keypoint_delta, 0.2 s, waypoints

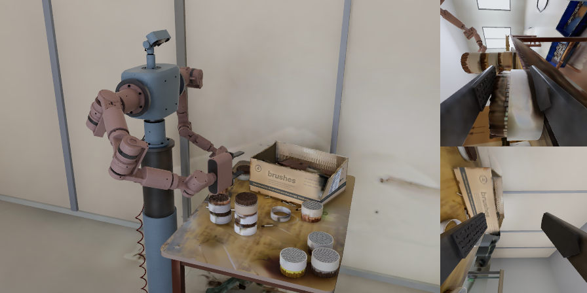R 84 661 1614, 62 -1 79, 0 -100 -1, 81. L -15 926 2068, -11 10 -99, 1 99 10, 47. Camera 953, 0 34 94, 100 0 0

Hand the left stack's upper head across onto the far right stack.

R500500500500504500500495500 L500486500499457495501546504
